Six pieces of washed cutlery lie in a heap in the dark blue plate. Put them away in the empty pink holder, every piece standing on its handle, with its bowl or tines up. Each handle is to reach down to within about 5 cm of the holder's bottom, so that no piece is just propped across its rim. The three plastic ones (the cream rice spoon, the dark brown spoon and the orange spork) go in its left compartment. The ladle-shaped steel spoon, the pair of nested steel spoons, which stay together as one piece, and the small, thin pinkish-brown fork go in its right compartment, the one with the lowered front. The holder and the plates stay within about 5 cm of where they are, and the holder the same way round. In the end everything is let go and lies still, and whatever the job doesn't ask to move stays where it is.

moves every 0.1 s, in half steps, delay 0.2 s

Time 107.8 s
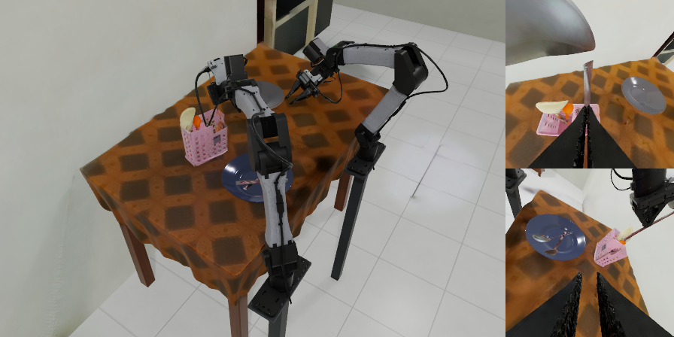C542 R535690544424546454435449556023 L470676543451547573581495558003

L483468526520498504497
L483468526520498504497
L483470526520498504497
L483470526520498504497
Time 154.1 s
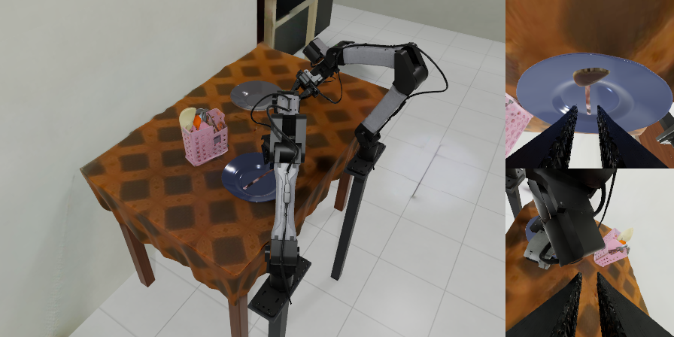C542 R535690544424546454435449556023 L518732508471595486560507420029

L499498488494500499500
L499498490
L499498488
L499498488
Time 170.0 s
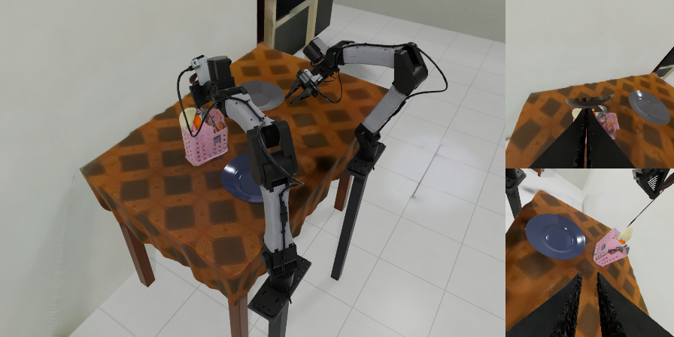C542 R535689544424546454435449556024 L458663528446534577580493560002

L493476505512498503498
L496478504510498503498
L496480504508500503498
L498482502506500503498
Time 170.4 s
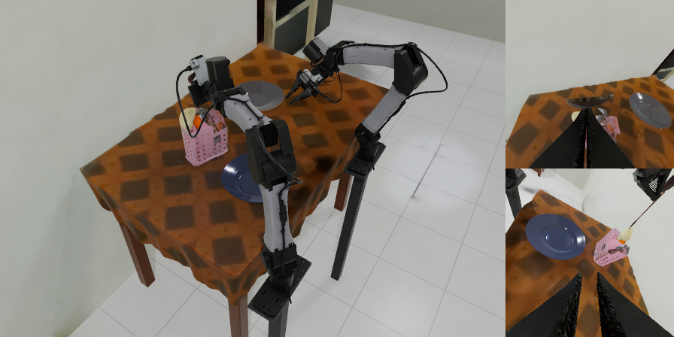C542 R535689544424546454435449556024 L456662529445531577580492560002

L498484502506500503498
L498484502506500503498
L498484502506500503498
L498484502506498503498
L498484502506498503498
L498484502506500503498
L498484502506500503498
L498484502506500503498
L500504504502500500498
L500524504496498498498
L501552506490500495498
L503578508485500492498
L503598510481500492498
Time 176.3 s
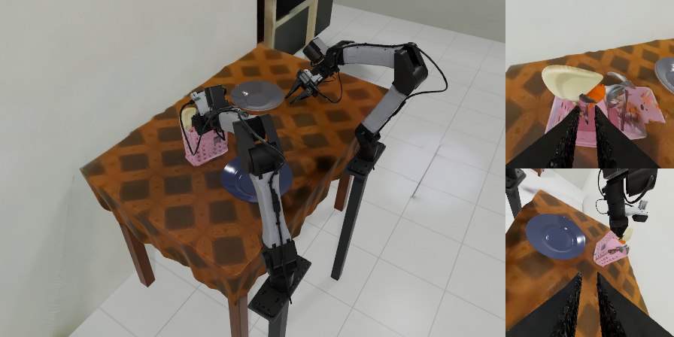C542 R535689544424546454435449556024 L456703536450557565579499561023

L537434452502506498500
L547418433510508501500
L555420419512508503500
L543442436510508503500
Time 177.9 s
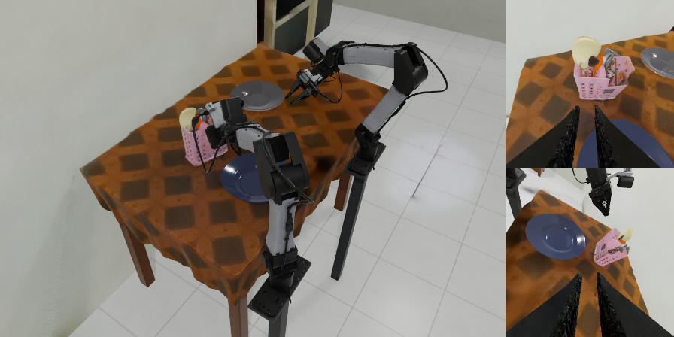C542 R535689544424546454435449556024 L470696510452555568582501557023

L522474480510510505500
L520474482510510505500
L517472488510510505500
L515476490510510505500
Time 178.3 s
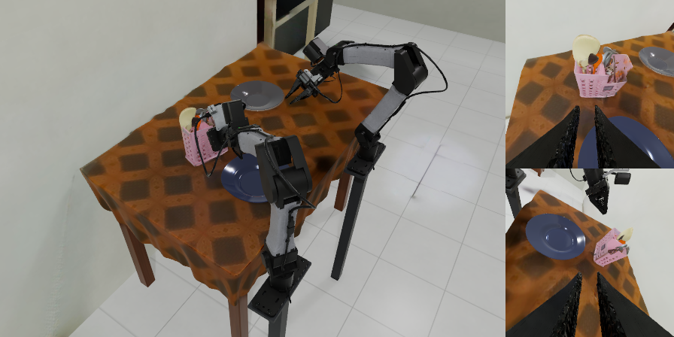C542 R535689544424546454435449556024 L471696508452554569583501556023

L513476493508508505500
L513478493508508505500
L513476493508508505500
L513476493508508505500
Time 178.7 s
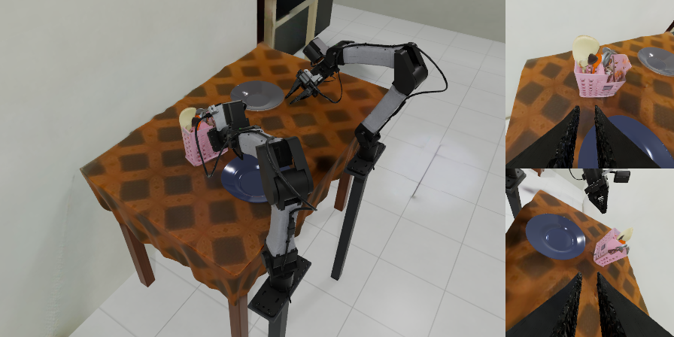C542 R535689544424546454435449556024 L472696507453554570583501556023

L513476493508508505500
L513476493508508505500
L513476493508508505500
L511478495508508503500
L506484499506506503500
L504496500
hold
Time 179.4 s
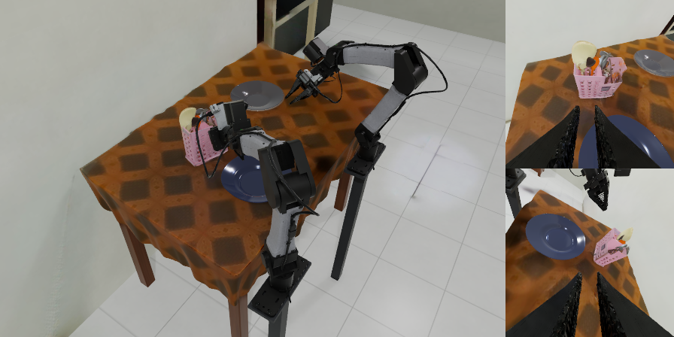C542 R535689544424546454435449556024 L473693506454551573584500554023

L500504498
hold
hold
hold
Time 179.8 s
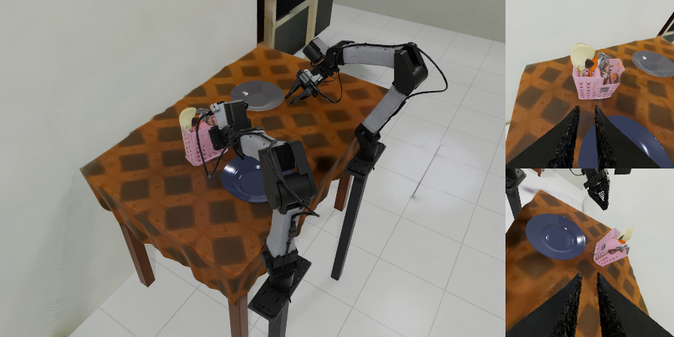C542 R535689544424546454435449556024 L473692507454550573585501553023

hold
hold
hold
hold
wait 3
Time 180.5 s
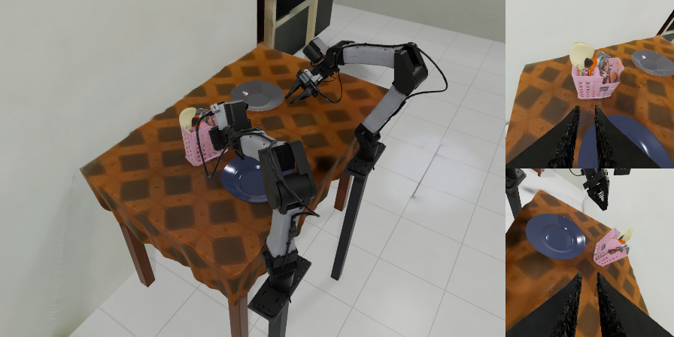C542 R535689544424546454435449556024 L474693507455550574585500552023

hold
hold
hold
hold
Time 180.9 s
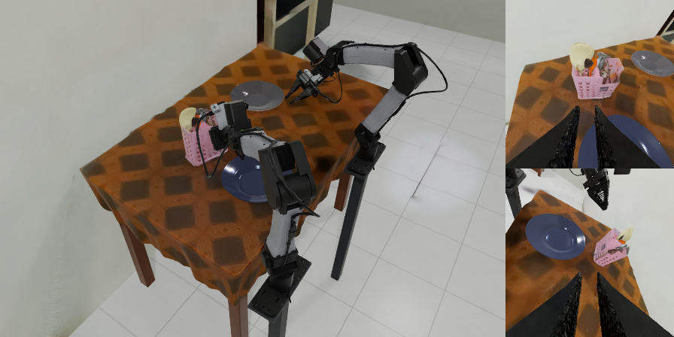C542 R535689544424546454435449556024 L474693507455550574585500552023

done
